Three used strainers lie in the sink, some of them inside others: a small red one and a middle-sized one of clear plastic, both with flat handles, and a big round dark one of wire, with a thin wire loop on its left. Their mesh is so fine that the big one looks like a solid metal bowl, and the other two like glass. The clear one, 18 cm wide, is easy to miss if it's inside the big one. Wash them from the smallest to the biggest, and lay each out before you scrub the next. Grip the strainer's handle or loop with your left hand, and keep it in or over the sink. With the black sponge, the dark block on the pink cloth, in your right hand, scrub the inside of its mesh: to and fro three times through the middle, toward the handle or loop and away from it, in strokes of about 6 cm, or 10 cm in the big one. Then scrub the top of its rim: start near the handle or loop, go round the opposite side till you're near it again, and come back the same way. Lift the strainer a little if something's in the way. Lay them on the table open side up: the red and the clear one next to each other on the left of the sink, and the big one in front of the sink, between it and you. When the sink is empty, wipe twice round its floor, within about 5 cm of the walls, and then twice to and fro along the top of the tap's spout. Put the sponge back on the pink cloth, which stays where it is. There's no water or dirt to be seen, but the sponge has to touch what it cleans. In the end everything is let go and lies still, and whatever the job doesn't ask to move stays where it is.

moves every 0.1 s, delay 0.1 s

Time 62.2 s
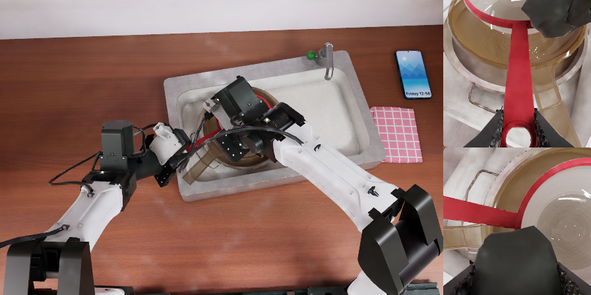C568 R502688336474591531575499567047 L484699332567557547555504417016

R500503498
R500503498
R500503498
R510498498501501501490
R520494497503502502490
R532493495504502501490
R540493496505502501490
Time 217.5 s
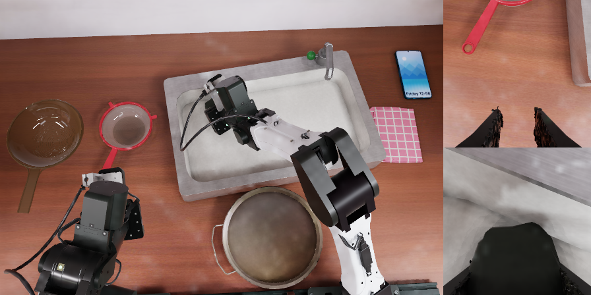C568 R495718370464575556584500555047 L451684297489584553599504513021

R503502499
R503502499
R503502499
R503502499
R503502499
R517503502500504500490
R531505505501507501490
R542506507502509501490
R531506506501507501490
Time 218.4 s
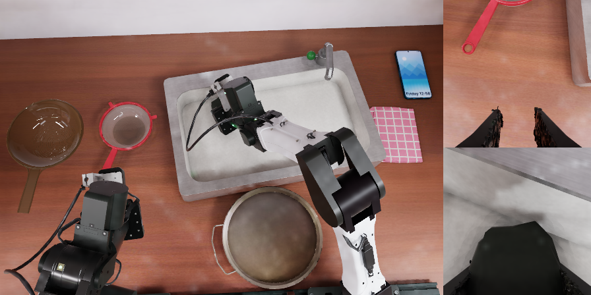C568 R501718370465574558586500552047 L451684297489584553599504513021

R532506505500507500490
R535506506501508501490
R543506507501510501490
R532506505500508500490
R532506505502509501490
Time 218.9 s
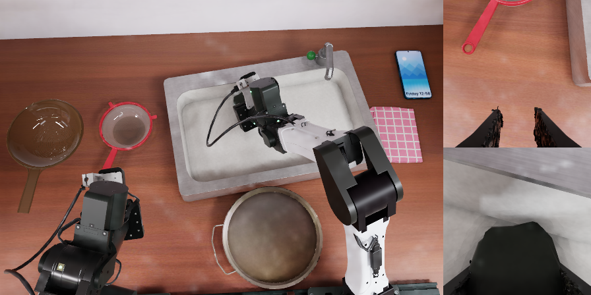C568 R515718374470571564590500543047 L451684297489584553599504513021

R535506505504510501490
R544506506504512501490
R551506507504514501490
R554505508504515501490
R552505507504515501490
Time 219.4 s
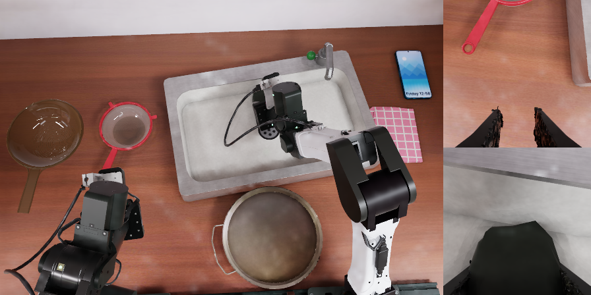C568 R530718376475564573595501531047 L451684297489584553599504513021

R552505501504516500490
R552505495503518499490
R546505492502517499490
R546506489500518499490
R548507486499519499490
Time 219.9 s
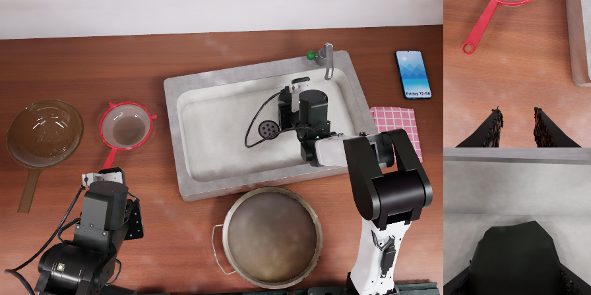C568 R546718375486559579599502517047 L451684297489584553599504513021

R545507485499518499490
R544506489498515499490
R544505494496513499490
R540504498496511499490
R530502491491507500490
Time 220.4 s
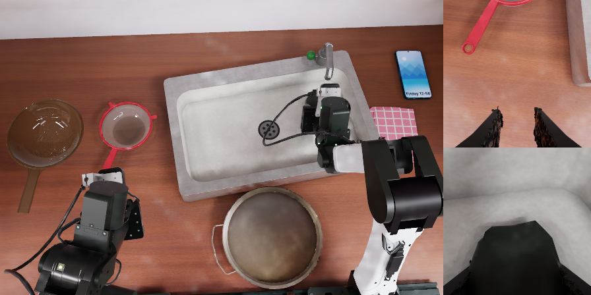C568 R564718372502559580600501497047 L451684297489584553599504513021

R520499485485503500490
R514496481480500500490
R509494481479498501490
R505495481480496501490
R500495483481494502490
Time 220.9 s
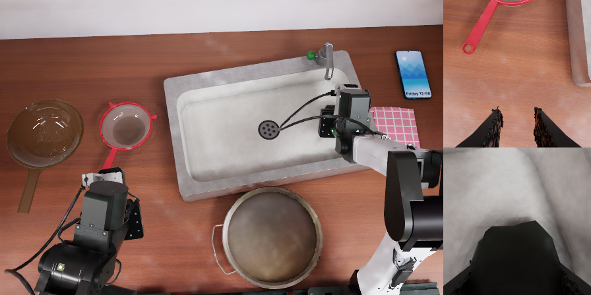C568 R574717365507579561600498491047 L451684297489584553599504513021

R497498484480493503490
R495500483479493504490
R494504483479493504490
R493509483479493504490
R492511485479493504490
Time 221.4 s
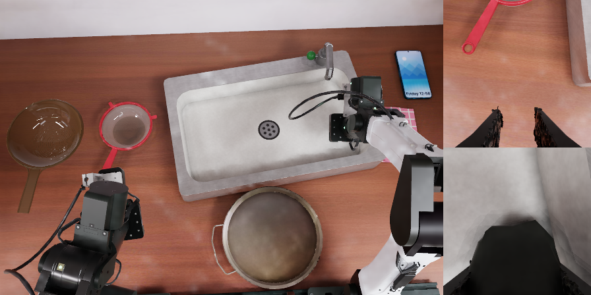C568 R577716356506594533600495494047 L451684297489584553599504513021

R492512482477493504490
R483512480479492504490
R475512480482491504490
R462507483489490504490
R451502487494488504490
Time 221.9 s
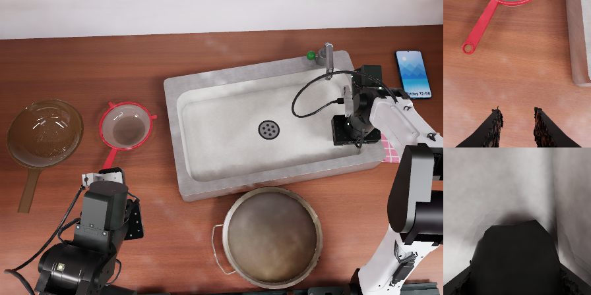C568 R577716349506599510600494500047 L451684297489584553599504513021

R448500490497489505490
R451479494503491507490
R459457500509494508490
R468440511517496509490
R476429523524498508490
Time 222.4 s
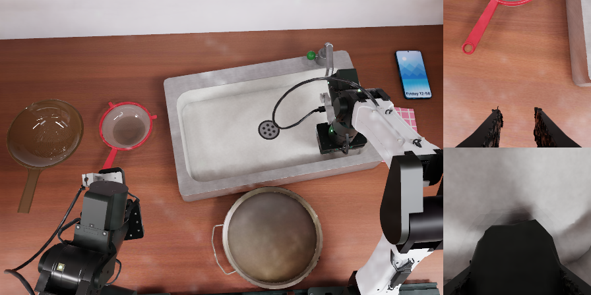C568 R567712343508599507599491510047 L451684297489584553599504513021

R481432527527498508490
R483437530528497507490
R484439533529497507490
R486441531528497506490
R487442540528498507490
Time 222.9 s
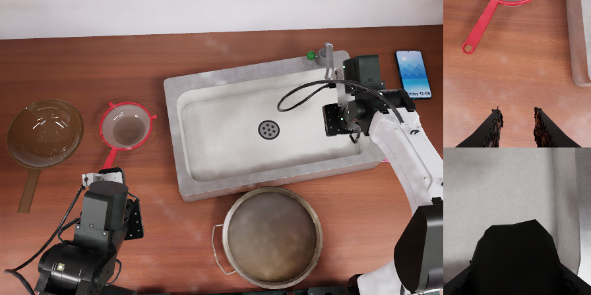C568 R566689351505592538599492507047 L451684297489584553599504513021

R487441548527498508490
R487439556527499508490
R487432564528500509490
R485458560523500509490
R484486550516499508490
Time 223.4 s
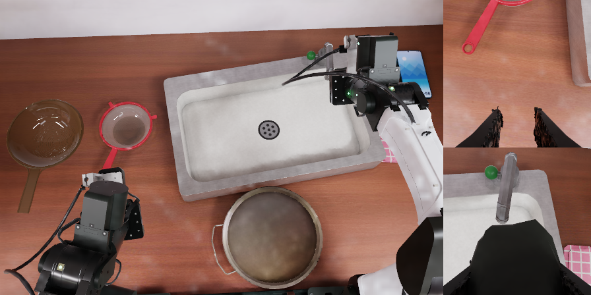C568 R566672367504576565600493502047 L451684297489584553599504513021

R484498534510498507490
R484503524507497506490
R484502519507496505490
R484507515504496505490
R484512512502496505490
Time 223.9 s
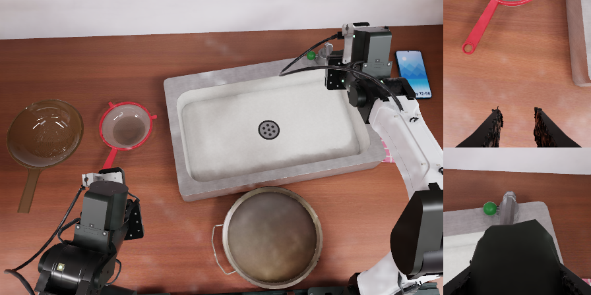C568 R566675377503570572600495500047 L451684297489584553599504513021

R484508512503496505490
R484502511504496505490
R484499511504496505490
R484499510504496505490
R484500510504496505490
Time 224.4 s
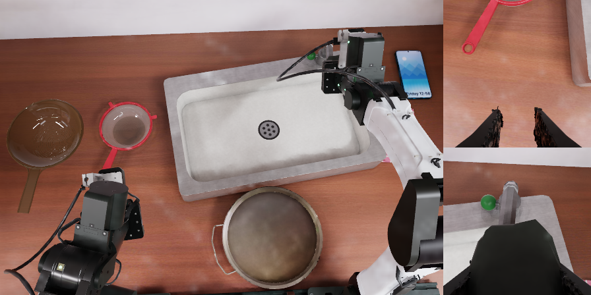C568 R566681378503570571600496500047 L451684297489584553599504513021

R484501510504496504490
R484501510504496504490
R484500509503496504490
R484499508502496505490
R484498507502495505490
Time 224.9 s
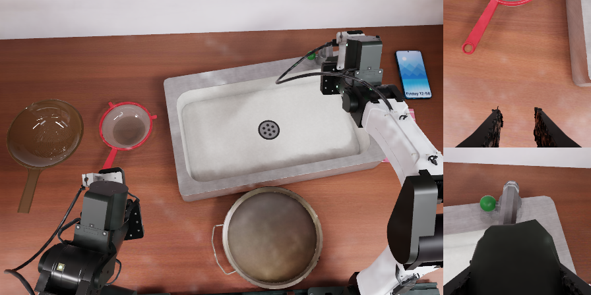C568 R566682379503569572600496500047 L451684297489584553599504513021

R484497507502495505490
R484497507502496504490
R484497507502496504490
R484497507502496504490
R484497507502496504490
R484497507502495505490
R484497507502495505490
R484497507502495504490
R484497507502496504490
R484497507502496504490
R484497507502496504490
R484497507502496504490
R484497507502495504490
R486497507502496504490
R487497507502496504490
R486496507502496504490
R486496507502496504490
R486496507502496504490
R486496507503496504490
R486496507502496504490
R490496506502497503490
R491496505502497503490
R491496505502497502490
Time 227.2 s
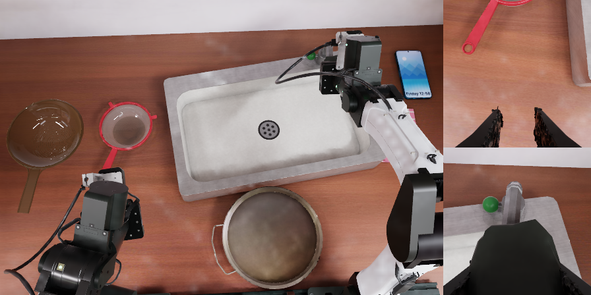C568 R565683379502569572600497500047 L451684297489584553599504513021

R493496517502497502490
R496497529502498503490
R497495540503498502490
R497494542502498502490
R498493540502498501490
R498493540502497501490
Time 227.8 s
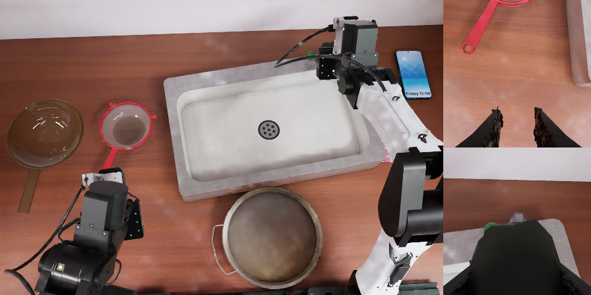C568 R565683390500568573600499501047 L451684297489584553599504513021

R496491530503497501490
R494492519503497501490
R491488498503497500490
R490484484504498500490
R490485471503498500490
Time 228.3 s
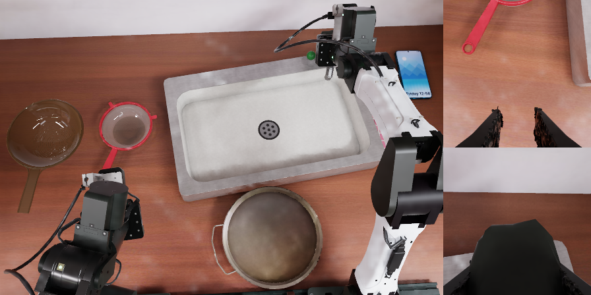C568 R565683397499567574600500501047 L451684297489584553599504513021

R491486461
R490490462
R490491464502498500490
R493491475
R495493486501499500490
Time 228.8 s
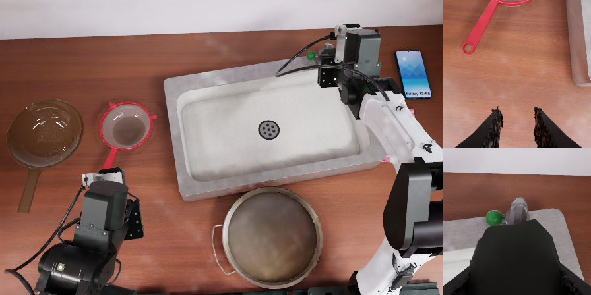C568 R565683382499568573600500502047 L451684297489584553599504513021

R497495506
R499494520
R499494533
R498494541
R498493541
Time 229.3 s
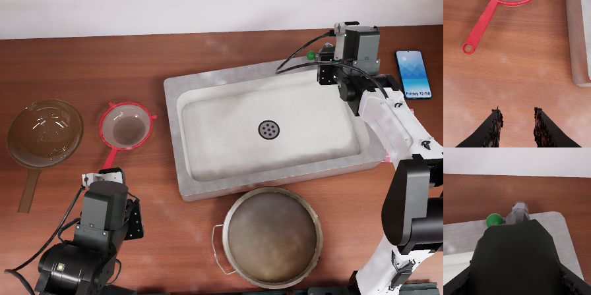C568 R564683387499568573600500502047 L451684297489584553599504513021

R498493540
R496490531503498501490
R495491520503498500490
R493488498503498500490
R491484484504498500490
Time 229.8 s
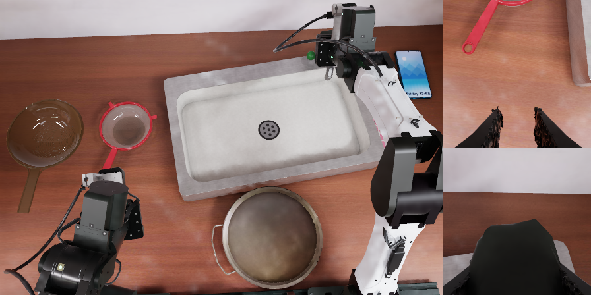C568 R564683398499568573600500501047 L451684297489584553599504513021

R491485471504498500490
R492485461502498500490
R491489461
R490489464503498500490
R490487474504498500490
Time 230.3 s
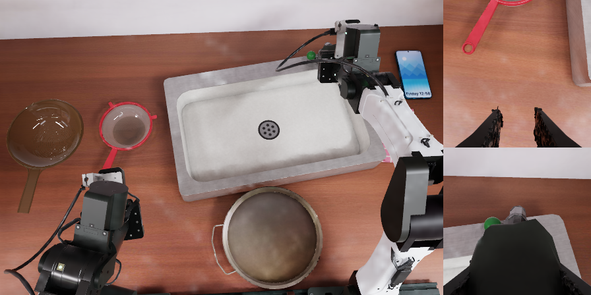C568 R565683385499568573600500502047 L451684297489584553599504513021

R491486483503499500490
R494486489501499500490
R496484489499499500490
R497463488
R497442490
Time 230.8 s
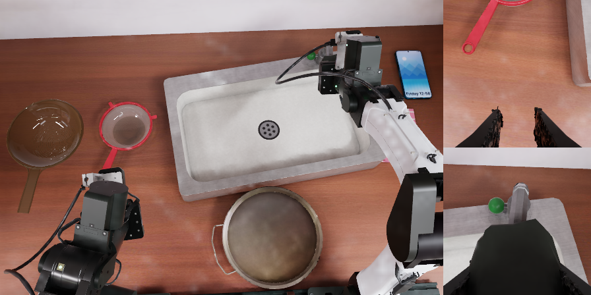C568 R564683378499570571600499502047 L451684297489584553599504513021

R496445498506499501490
R495450506510499501490
R495459507510499501490
R495463506509499501490
R495463507509499501490
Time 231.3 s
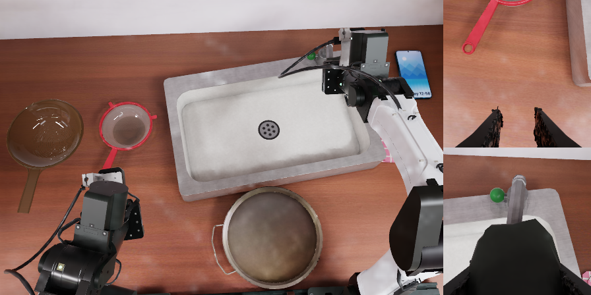C568 R565678375499574567600499502047 L451684297489584553599504513021

R495463507509499501490
R496463507509499501490
R495464506509499501490
R495464506509499501490
R495464506509499501490
R495464506509499501490
R495464506509499501490
R496468505508499501490
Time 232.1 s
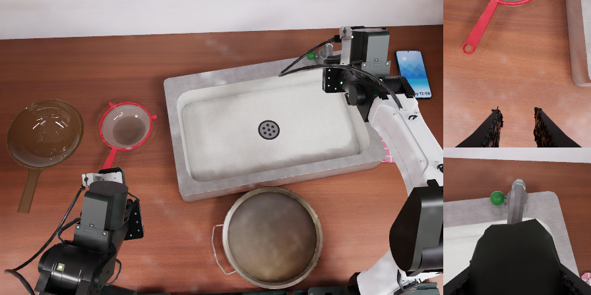C568 R565676376499573569600499502047 L451684297489584553599504513021

R496479503506499501490
R496492501
R496500501
R496500501
R496501501
R496500501
R496500501
R496501501
R496500501
R496500501
R496500501
R496501501
R501503499
R507505497502499501490
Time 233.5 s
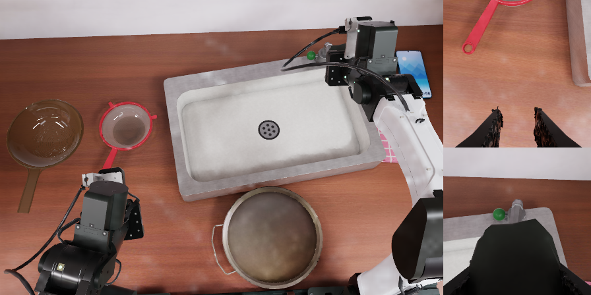C568 R564669376499568573600499502047 L451684297489584553599504513021

R520512492503498501490
R531521485502497501490
R532525484500497500490
R530527483500495500490
R528526483501494500490
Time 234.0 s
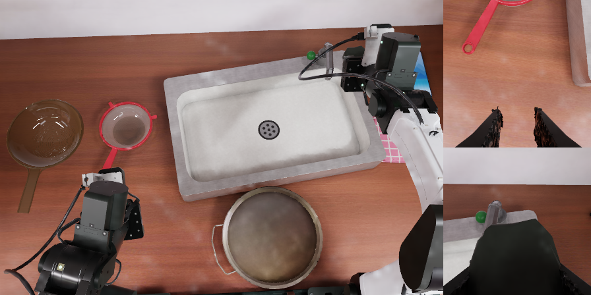C568 R574670374498562578600501501047 L451684297489584553599504513021

R533528481502494501490
R521523485500494501490
R519526484500493501490
R522526485502493501490
R529531481502493501490
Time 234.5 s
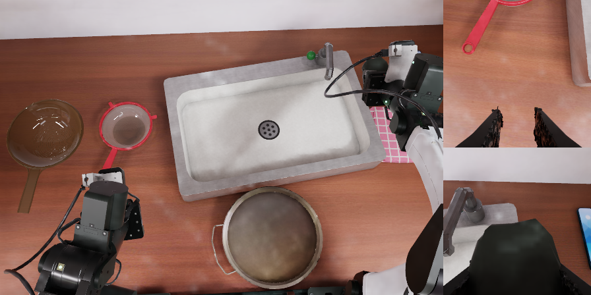C568 R588676369495556582600502505047 L451684297489584553599504513021

R530536480501494501490
R526539481501492502490
R524543482500492502490
R523550482499492503490
R522555482499492504490
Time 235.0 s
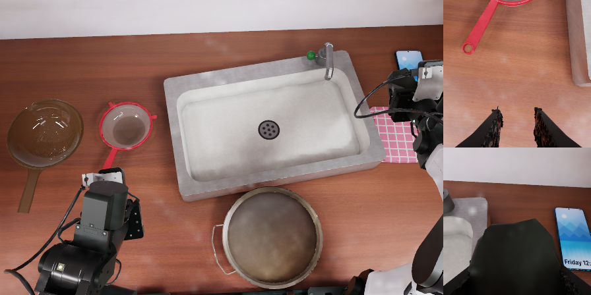C568 R602681364494549587600500507047 L451684297489584553599504513021

R521555481499492504490
R519556481499492504490
R517556481499492504490
R509549483498493505490
R501548485497494505490
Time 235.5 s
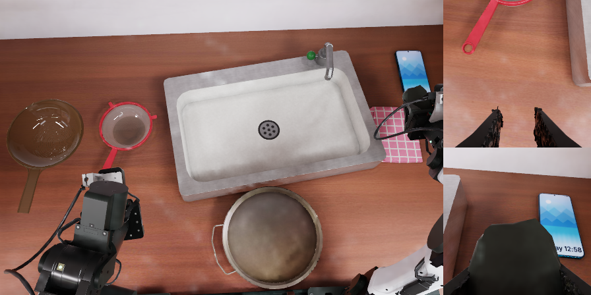C568 R616694360490544589599500511047 L451684297489584553599504513021

R496545487498494504490
R494541488497495504490
R493543487495497504490
R492539489496497504490
R492540489495498504490
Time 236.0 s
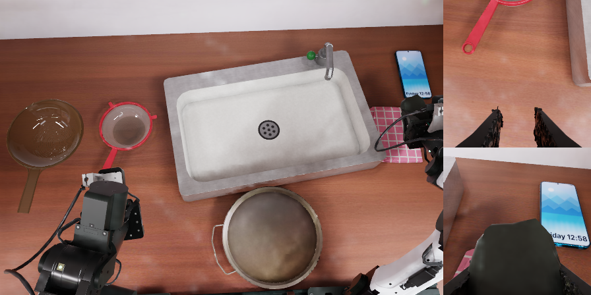C568 R617702359487542590599500514047 L451684297489584553599504513021

R491541487494498504490
R491537488495498504490
R492534488495498503490
R491533488495499504490
R491531488495499504490
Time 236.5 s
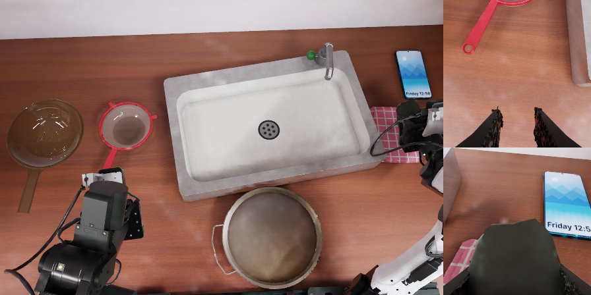C568 R617708359486542590599500515047 L451684297489584553599504513021

R491532488495499504490
R491532488495499504490
R492530488495499504490
R492528488495499504490
R492525488495499504490
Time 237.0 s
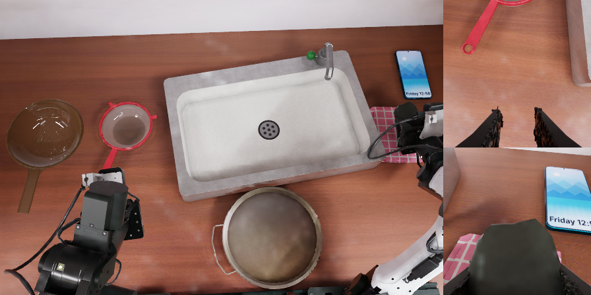C568 R617711359486542590599500515047 L451684297489584553599504513021

R491524488495499504490
R492524488495499504490
R492524488495499504490
R492524488495499504490
R492524488495499504490
R492524488495499504490
R493519491496498503490
R496510495
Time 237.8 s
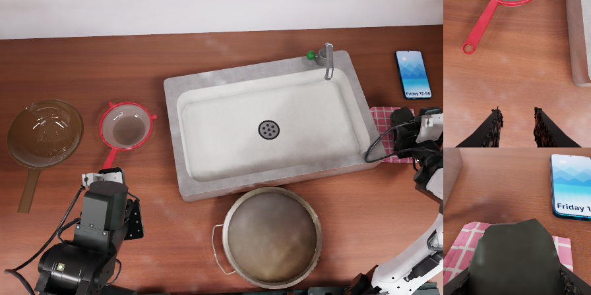C568 R616715357485544588599503515047 L451684297489584553599504513021

R499503498
R500502498
R500502498
R500503498
R500503498
R500503498
R500502498
R500502498
R500502498
R500501499
hold
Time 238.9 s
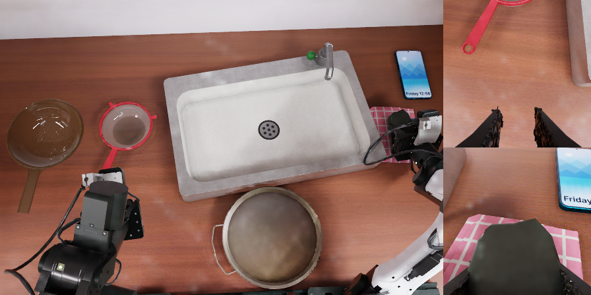C568 R615716356484545588599504516047 L451684297489584553599504513021

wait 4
R500501499
R500502499
R500502499
R500502499499500500514
R500502500500500500507
R500495498500500500523
R500488497500501501516
R501469494500501500514
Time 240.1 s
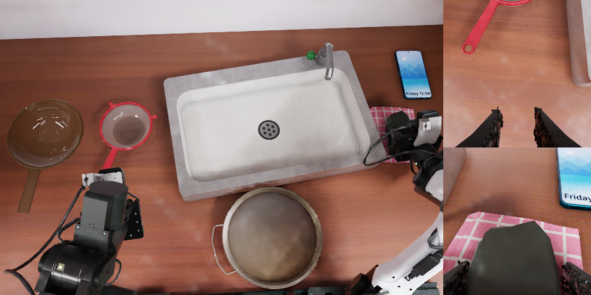C568 R615717356483546587599505516067 L451684297489584553599504513021

R502447493501500499506
R506428495505500496500
R507423496507500495500
R505438499506500496500
R506449502506499495500
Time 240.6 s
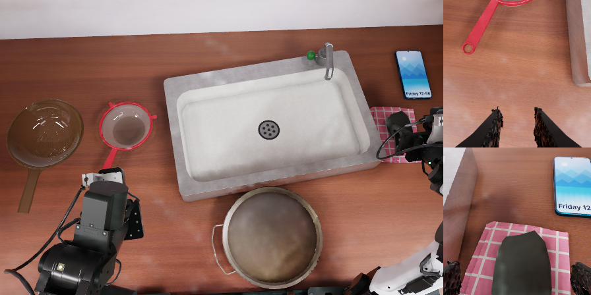C568 R614701350482549585598509515076 L451684297489584553599504513021

R506463506506499495500
R506471507506500495500
R506475507505500496500
R505476507505500496500
R506475507505500496500
R506475507505500496500
R506475507505500496500
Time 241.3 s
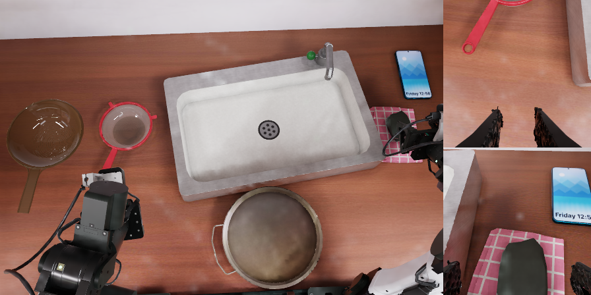C568 R614698350482549585598509516076 L451684297489584553599504513021

R506475508506500495500
R506474508506500495500
R506475508506500496500
R506475508506500496500
R506475508506500495500
R506475507505500495500
R506475508505500495500
R506475508506500495500
R507474508506500496500
R506475508505500496500
R506475508505500496500
R506475508505500496500
R506475507505500496500
R506475507505500495500
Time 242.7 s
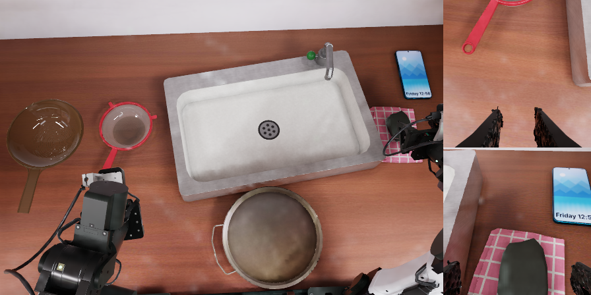C568 R614698350482549585598509516076 L451684297489584553599504513021

R506475507506500495500
R506475507506500495500
R506475507506501496500
R506475507506501496500
R506476507505500496500
R506476507505500496500
R506476507505500496500
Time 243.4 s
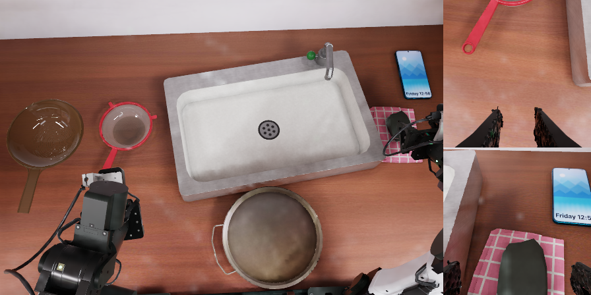C568 R614697350482549585598509516076 L451684297489584553599504513021

R506476507505501496500
R506476507505501496500
R506476507505501496500
R506476507505500496500
R506476507505500496500
R505479506505500496500
R504484505503500497500
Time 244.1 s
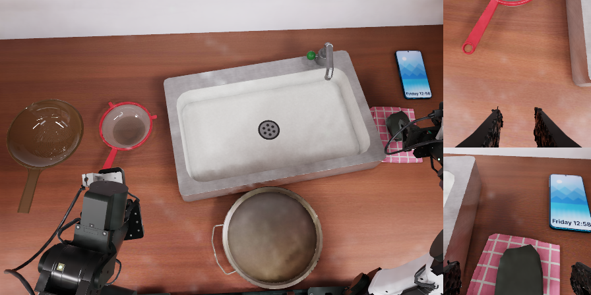C568 R615695350482547586598507516076 L451684297489584553599504513021

done
